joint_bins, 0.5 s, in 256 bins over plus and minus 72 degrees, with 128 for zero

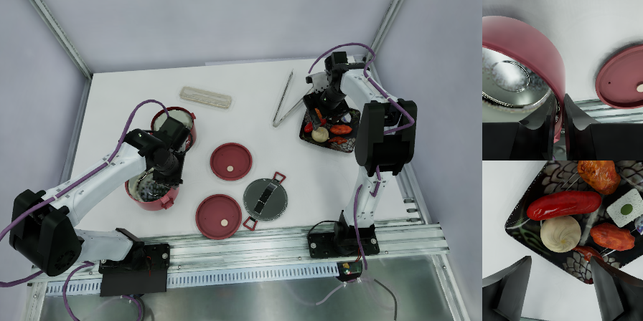R joints -1 112 87 -53 -5 -19, 389 -310 88, 22 7 -97, 32 -95 0, 70. L joints -35 77 56 -59 -7 -23, 190 180 112, 22 -2 -97, -20 -98 -3, 10. Camera -151 -8 888, 46 -2 -89, -7 -100 -2

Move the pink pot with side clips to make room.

128 128 128 128 128 128 198 120 134 115 148 129 132 0
